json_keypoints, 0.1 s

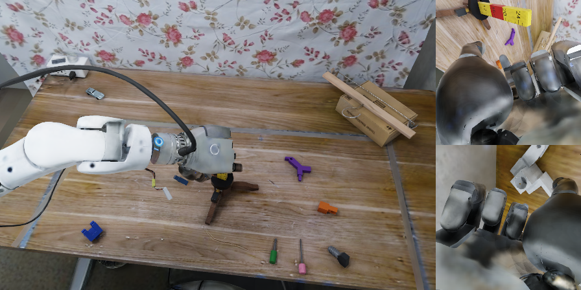R 390 -642 68, 1 1 -100, -82 58 0, 54, tips 26 -128 249, 25 -195 249, 29 -143 144, 51 -138 138, 63 -148 117. L 432 -10 266, 44 1 -90, 36 -92 17, 32, tips -44 149 230, -42 190 229, -14 157 133, 6 159 130, 23 168 117. Camera 36 -36 891, 60 4 -80, 6 -100 0
{"right": {"points": [389.5, -644.1, 187.7, 420.4, -663.7, 67.6, 359.9, -621.2, 67.9], "thumb": [26.1, -127.6, 248.7], "index": [25.2, -195.1, 248.6], "middle": [28.6, -142.8, 144.4], "ring": [50.8, -138.5, 137.7], "little": [63.1, -148.3, 117.0]}, "left": {"points": [379.3, -10.7, 373.6, 441.4, -33.4, 270.1, 423.0, 14.2, 261.6], "thumb": [-43.9, 148.8, 229.7], "index": [-42.3, 189.7, 229.2], "middle": [-14.1, 157.2, 132.9], "ring": [5.7, 159.4, 129.9], "little": [23.5, 168.4, 117.1]}}

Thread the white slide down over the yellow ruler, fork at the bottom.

{"right": {"points": [386.7, -650.7, 184.3, 416.1, -671.9, 64.2, 357.2, -629.3, 64.3]}, "left": {"points": [379.3, -10.9, 373.7, 441.8, -34.2, 270.4, 422.6, 15.1, 261.5], "thumb": [-43.8, 149.1, 229.6], "index": [-42.1, 189.1, 229.0], "middle": [-14.1, 157.3, 132.8], "ring": [5.7, 159.3, 130.0]}}
